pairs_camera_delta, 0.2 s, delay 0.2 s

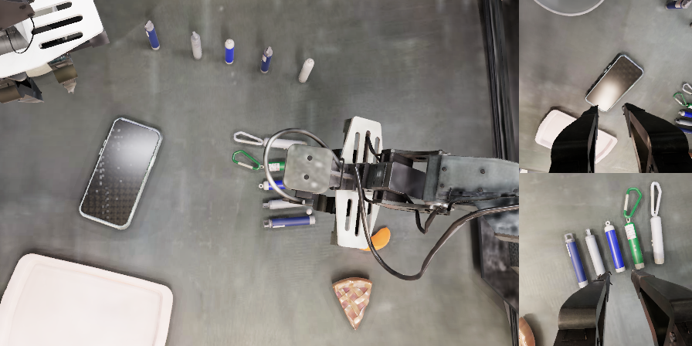R 73 13 650, -47 3 88, 14 -98 11, 19. L -219 -90 507, -9 16 98, 92 -36 14, 25. Camera 701, 7 -16 -98

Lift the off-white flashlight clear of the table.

R: position x=+12 y=-46 z=+11 rotation rx=+2.7 ry=-15.6 rz=+12.2 grip=-1 | L: position x=+0 y=+0 z=+0 grip=+1
